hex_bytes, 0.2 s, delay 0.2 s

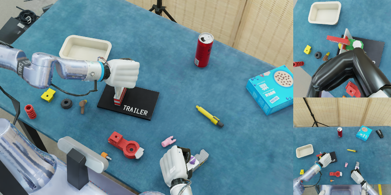R 120 1056 445, 31 92 24, -53 -5 84, 39, tips -24 92 117, -43 121 140, -31 76 72, -48 78 65, -63 79 55. L -90 928 697, -25 87 43, 96 29 -2, 30, tips 9 94 115, 31 117 139, 28 79 84, 44 75 72, 59 76 62. Camera 1135, 0 83 55, 100 0 0

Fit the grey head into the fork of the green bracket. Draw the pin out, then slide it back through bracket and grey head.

8307FB8858037EB7DE8EE8008008008008008008008008008008008008008008007B383B8D68017DF6C2ABA800800800800800800800800800800800800800800800
